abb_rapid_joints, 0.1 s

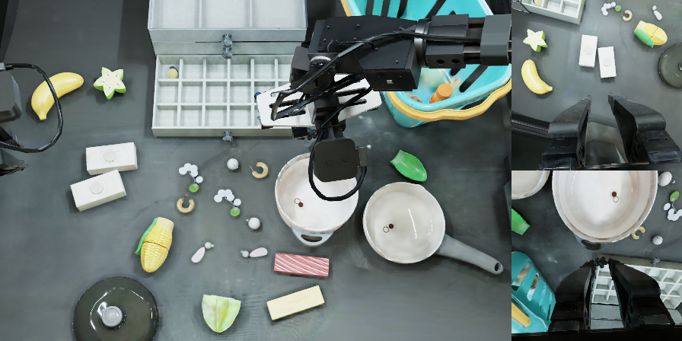R joints -15 13 12 1 66 -115, 102 -85 85, -1 -1 -100, -18 98 -1, 16. L joints 5 -55 62 8 56 -16, 43 295 136, 15 -44 -88, -95 -31 -1, 20. Camera -254 -2 850, 36 -1 -93, 0 -100 1
T_ROB_R: MoveAbsJ [-15.3,13.0,11.5,0.7,65.5,-114.7], vmax, fine, tool0;
T_ROB_R: g_MoveTo 16.0;
T_ROB_L: MoveAbsJ [5.1,-54.8,61.8,8.2,55.6,-16.2], vmax, fine, tool0;
T_ROB_L: g_MoveTo 20.3;

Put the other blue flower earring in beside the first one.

T_ROB_R: MoveAbsJ [-18.9,23.1,-2.8,0.8,69.9,-111.2], vmax, fine, tool0;
T_ROB_R: g_MoveTo 0.0;
T_ROB_L: g_MoveTo 20.5;
